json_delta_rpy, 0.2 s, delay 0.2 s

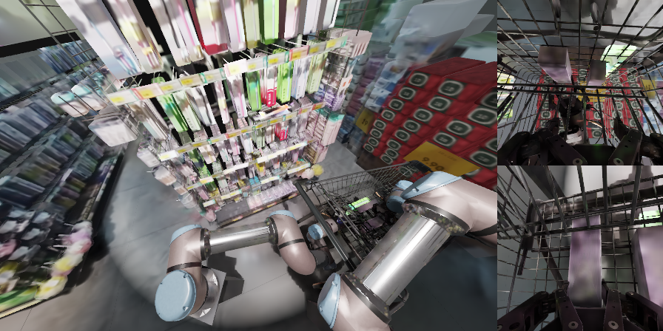R 565 -610 530, -29 0 -96, 83 51 -25, 52. L 537 -441 621, 53 -84 -8, 84 54 0, 88. Camera 106 19 1564, 59 25 -77, 24 -96 -13

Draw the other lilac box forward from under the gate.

{"right": {"position": {"x": 1.9, "y": -3.2, "z": 0.5}, "grip": 0.14}}
